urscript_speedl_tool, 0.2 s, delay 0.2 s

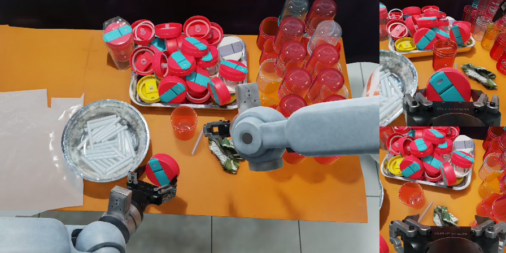R 100 880 358, -7 90 42, 99 0 15, 104. L -71 972 270, 34 63 70, 93 -11 -35, 82. Camera 1086, 0 93 37, 100 0 0

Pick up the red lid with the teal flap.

speedl(in_tool([0.003, -0.076, 0.057, 0.01, -0.03, 0.04]), a=5) # right
rq_move(0) # right
speedl(in_tool([0.006, -0.019, -0.012, -0.08, 0.23, 0.13]), a=5) # left
rq_move(81) # left
